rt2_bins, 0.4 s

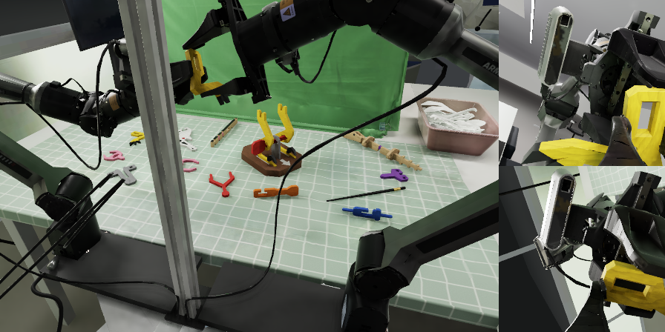R 26 -11 407, 4 89 -45, -24 -43 -87, 64. L 30 10 400, -4 -89 46, -87 26 42, 26. Camera -390 -207 531, 81 25 -54, 29 -96 0

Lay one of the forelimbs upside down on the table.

0 128 128 130 129 128 128 198 127 128 128 128 128 128 155
